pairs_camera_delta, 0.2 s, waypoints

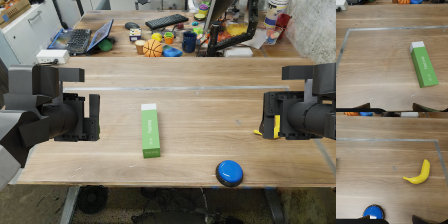R 268 45 524, -1 -8 100, 100 -2 1, 73. L -211 47 525, 1 -9 100, 100 3 -1, 74. Camera 649, 0 -69 -73

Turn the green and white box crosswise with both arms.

L: position x=+34 y=+8 z=+29 rotation rx=-0.2 ry=-1.4 rz=-2.2
